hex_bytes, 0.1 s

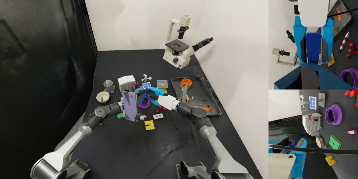R 90 608 500, -59 32 74, -2 91 -42, 38. L 67 580 448, 81 26 53, -1 91 -42, 21. Camera 858, -1 75 66, 100 1 0

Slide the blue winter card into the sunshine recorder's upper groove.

800800800800800800BE57FC801809800800800ED4
